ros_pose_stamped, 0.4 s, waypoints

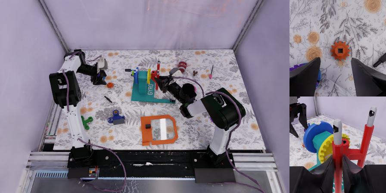R 388 -36 181, 71 69 15, 70 -72 0, 14. L 462 271 71, 14 -77 -62, -99 -13 -6, 52. Camera -194 15 965, 51 2 -86, 1 -100 -1
right_pose: {position: {x: 0.3879, y: -0.0356, z: 0.1809}, orientation: {x: -0.603, y: -0.245, z: -0.704, w: 0.285}}
right_gripper: {position: 0.0141}
left_pose: {position: {x: 0.4620, y: 0.2707, z: 0.0714}, orientation: {x: 0.669, y: -0.603, z: 0.345, w: 0.264}}
left_gripper: {position: 0.0523}

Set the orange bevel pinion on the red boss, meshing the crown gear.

right_pose: {position: {x: 0.3881, y: -0.0356, z: 0.1811}, orientation: {x: -0.603, y: -0.245, z: -0.704, w: 0.284}}
right_gripper: {position: 0.0000}
left_pose: {position: {x: 0.4577, y: 0.2563, z: 0.0401}, orientation: {x: 0.673, y: -0.594, z: 0.333, w: 0.287}}
left_gripper: {position: 0.0517}
